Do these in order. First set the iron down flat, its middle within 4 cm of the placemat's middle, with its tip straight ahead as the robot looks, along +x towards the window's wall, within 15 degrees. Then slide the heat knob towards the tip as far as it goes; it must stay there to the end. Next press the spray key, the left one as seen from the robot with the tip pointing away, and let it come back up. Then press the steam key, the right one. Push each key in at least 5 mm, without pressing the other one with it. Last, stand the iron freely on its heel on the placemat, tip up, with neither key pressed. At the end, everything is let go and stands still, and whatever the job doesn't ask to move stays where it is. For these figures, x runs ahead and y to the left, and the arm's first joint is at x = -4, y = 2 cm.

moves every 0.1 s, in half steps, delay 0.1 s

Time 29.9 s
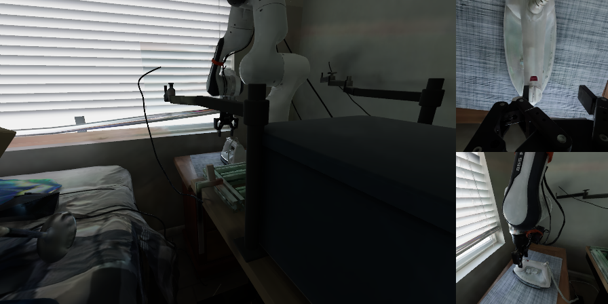C518 R496581564495600498409495459070e524426501

R466512517502502491500
R488512511
R507508504
R518504500
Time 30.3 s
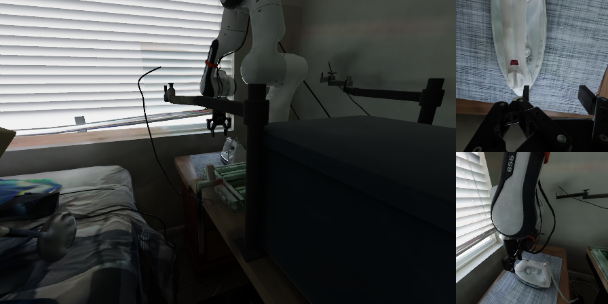C518 R488583567499600500409499459070e519428501

R518502498
R515500495
R511500497
R507498495
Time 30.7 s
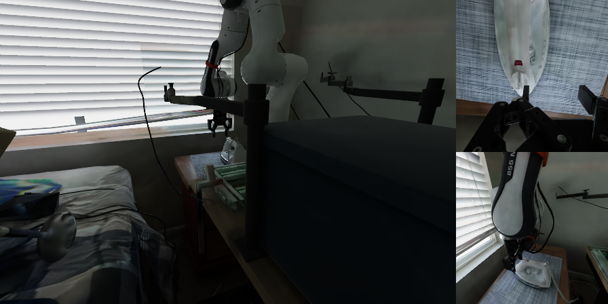C518 R490583567500600500409500459070e519429502

R505498497
R503498497
R503498497
R503498497
R503498497
R501498496
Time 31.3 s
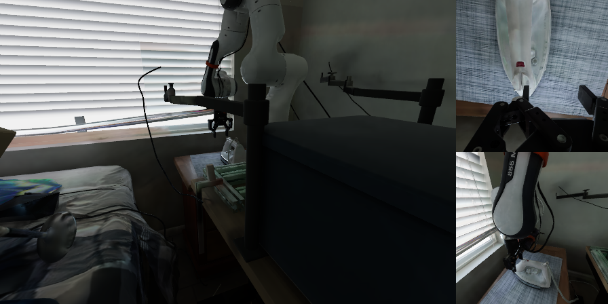C518 R490583567500600500408500460070e519429502

R500498497
R498498496
R497496497
R497496497
R499496499
R499496499
hold
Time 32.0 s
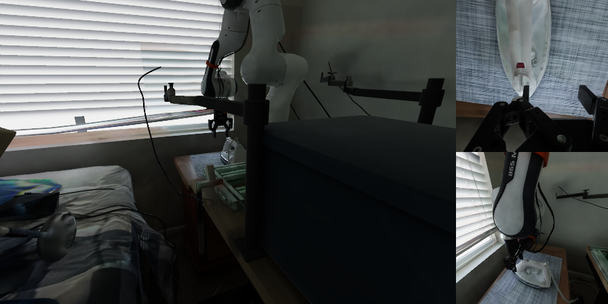C518 R490583567500600499409500460070e519428502

hold
hold
hold
hold
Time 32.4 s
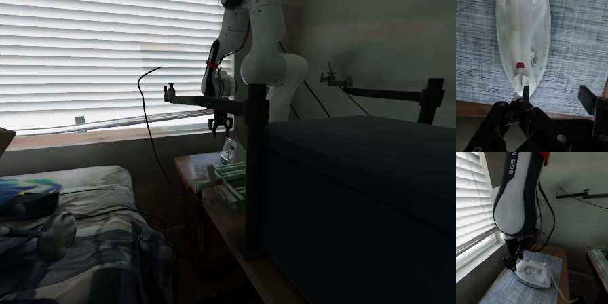C518 R490583567500600499409500460070e519428502

hold
R500510500
R497520500500498500500
R497526500
R497532503
R497534506
R498536509
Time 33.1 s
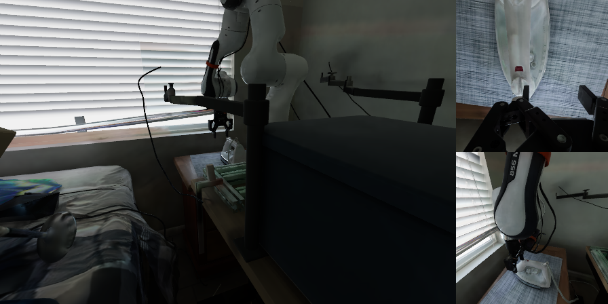C518 R490584565500600499409500459070e519429502

R496534510
R498530511
R496526513
R496520513
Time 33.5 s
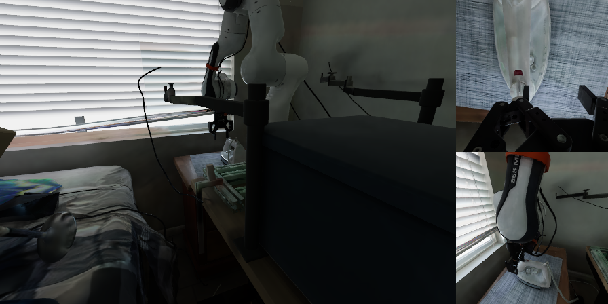C518 R491586565500600499409500459070e518430503

R495520514
R495520514
R495520514
R496518513
R496516510
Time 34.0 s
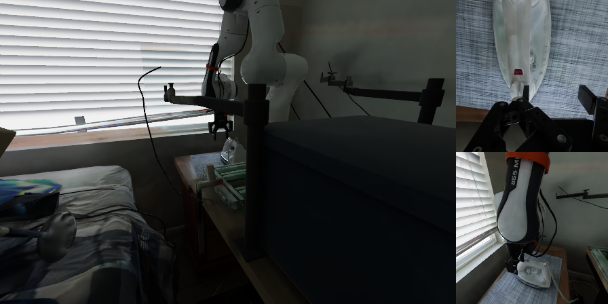C518 R490587566500600499409500459070e518430504

R498512509
R497506506
hold
hold
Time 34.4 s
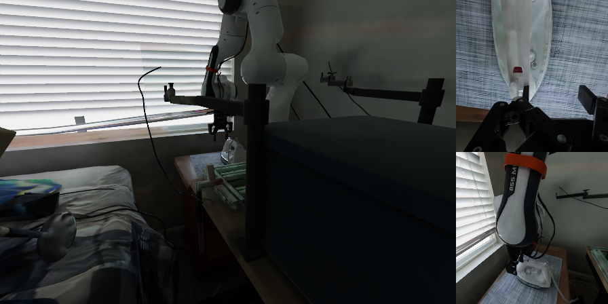C518 R490588567500600500409500459070e517431506

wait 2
R501488499
R501476499
R501466499
R501456496
R507458495
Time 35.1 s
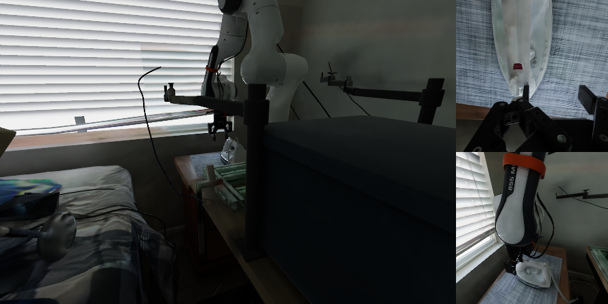C518 R489587568500600501409500459070e517431505

R512462492
R525468493
R535472494
R536474492
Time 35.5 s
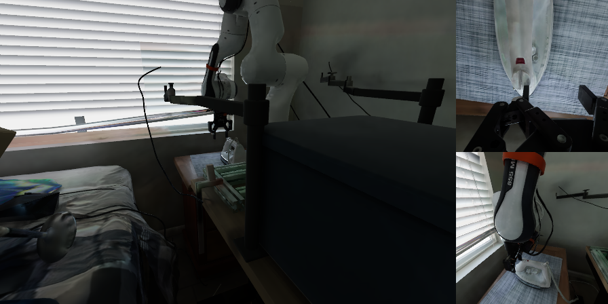C518 R491586569499600501409500459070e519430505

R533476490
R522486485
R512494481
R506502478
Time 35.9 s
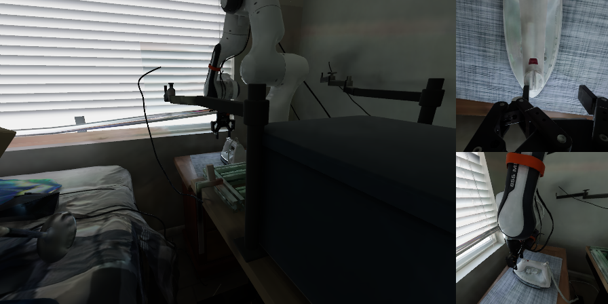C518 R494586570499600501409500459070e520431505

R505508480
R505512480
R503514481
R505512483
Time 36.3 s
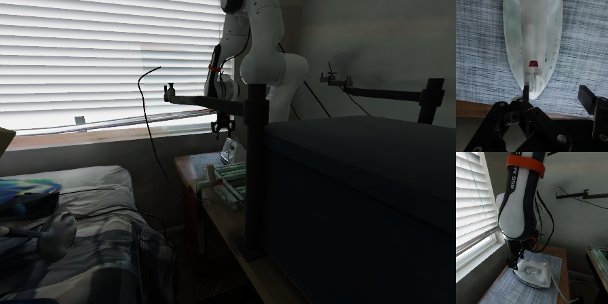C518 R494587570500600501409500459070e519431506

R503508484
R502504486
R502500486
R502500486
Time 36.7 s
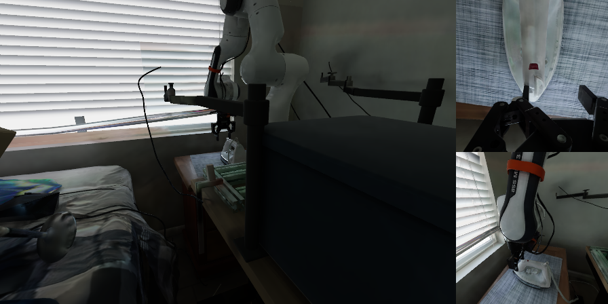C518 R494588570500600500409500459070e519431507

R502500486
R502500486
R502500486
R502500486
R502500486
R504482490496512504500
R505462491493524507500
R508444494488540513500
R510426495484552515500
R514424499477564520500
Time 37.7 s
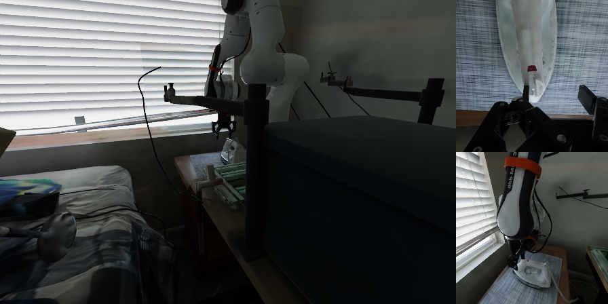C518 R495586569495600497404494473070e522430506

R517428502473572521500
R524438506462586525500
R529444510453598525500
R536448514438608525477
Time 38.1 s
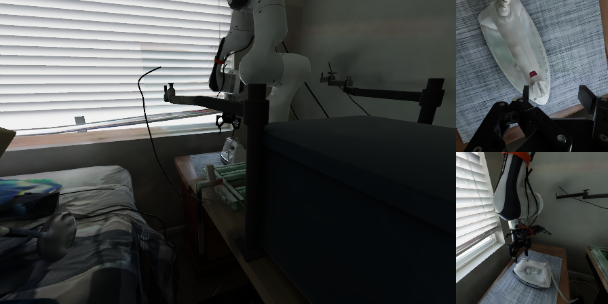C518 R499580569480597485403483515070e528428505

R539452516428614524477
R541460520416614519480
R540470525407610514489
R531482522403598507500
